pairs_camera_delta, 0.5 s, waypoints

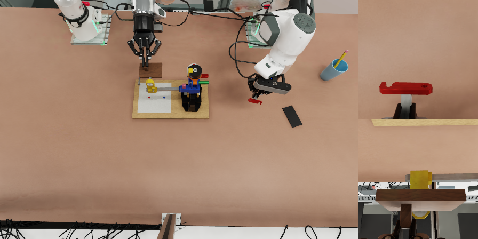R -133 -219 757, 0 98 19, 100 0 -2, 12. L 342 -109 863, -7 50 86, -97 -24 7, 12. Camera 936, 0 -32 -95

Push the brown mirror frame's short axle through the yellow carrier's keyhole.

R: position x=-1 y=-3 z=+1 rotation rx=+0.0 ry=+0.0 rz=+0.1 grip=-11 | L: position x=-8 y=-17 z=-9 rotation rx=-2.8 ry=+7.9 rz=+18.6 grip=-12
